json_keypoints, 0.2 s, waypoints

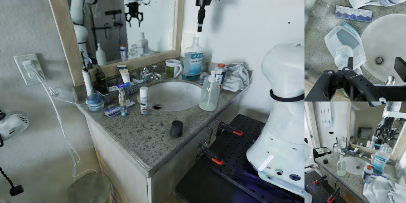R 500 -301 305, -1 -1 -100, -46 89 -1, 69. Camera 49 535 379, 61 -61 -50, -71 -70 -1
{"arm": {"points": [500.7, -299.5, 424.8, 520.3, -340.3, 305.2, 479.3, -261.7, 304.4]}}

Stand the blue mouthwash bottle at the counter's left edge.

{"arm": {"points": [519.0, -323.7, 431.0, 540.0, -361.4, 310.7, 497.8, -284.0, 311.4]}}
